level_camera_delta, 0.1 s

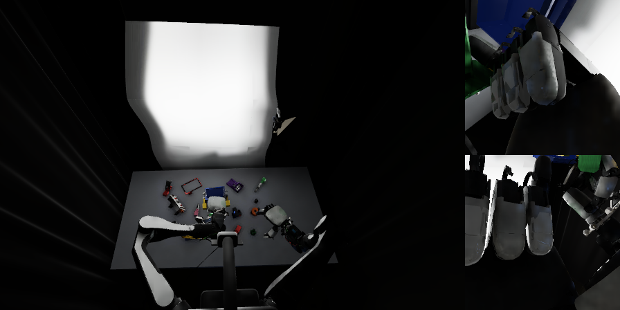R 185 1089 401, -76 65 -5, 30 27 -91, 95, tips 25 138 74, 29 14 84, 25 75 10, 40 75 -2, 55 74 -17. L -46 1099 454, 46 88 11, -13 -5 99, 15, tips 35 -93 67, 35 -50 70, 16 -73 11, 30 -72 -4, 44 -72 -18. Camera 1192, 2 79 62, 100 -3 0

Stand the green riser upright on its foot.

L499473500505503496485t500500500
